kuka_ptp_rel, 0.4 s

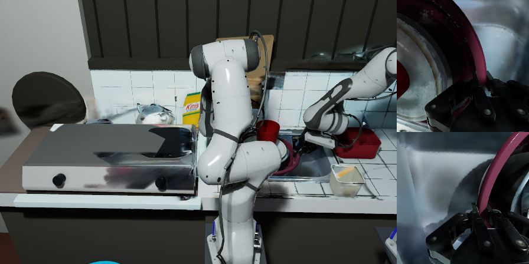R joints 2 35 23 -125 15 168 6, 530 -22 95, 8 32 -94, 0 95 32, 19. L joints 19 27 -17 -132 -26 160 26, 526 287 92, 7 -27 -96, 0 96 -28, 20. Camera -837 401 1057, 85 3 -53, 3 -100 0

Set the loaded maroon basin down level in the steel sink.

R: PTP_REL {A1 -0.11, A2 -0.45, A3 0.11, A4 -0.14, A5 0.19, A6 -0.37, A7 -0.23}
R: GRIP(38.2)
L: PTP_REL {A1 0.33, A2 -0.28, A3 -0.16, A4 0.12, A5 0.38, A6 -0.84, A7 -0.16}
L: GRIP(38.0)
